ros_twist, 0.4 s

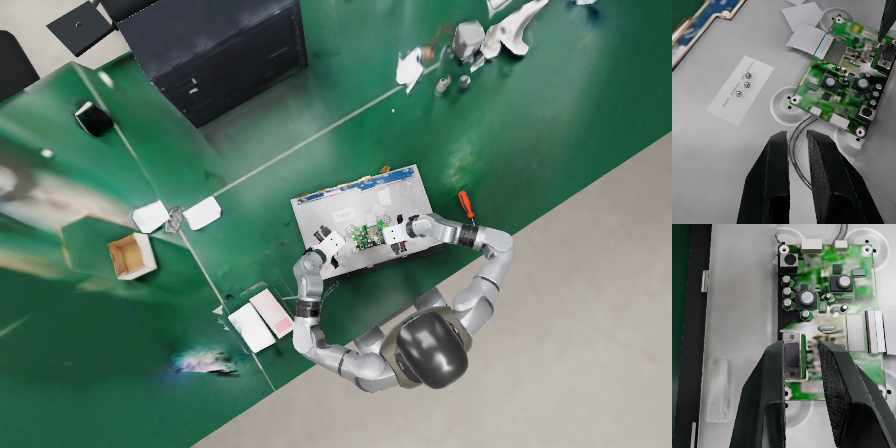R 255 -90 48, 20 64 -74, 96 -29 1, 18. L 327 21 81, 13 -70 -70, -98 -17 -1, 10. Camera 269 75 1338, 8 -5 -100, -55 -84 0

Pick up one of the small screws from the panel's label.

right_twist: {linear: {x: 0.094, y: 0.050, z: 0.011}, angular: {x: -0.17, y: 0.15, z: -0.52}}
right_gripper: {position: 0.017}
left_twist: {linear: {x: 0.001, y: 0.038, z: 0.014}, angular: {x: 0.00, y: 0.00, z: 0.00}}
left_gripper: {position: 0.009}
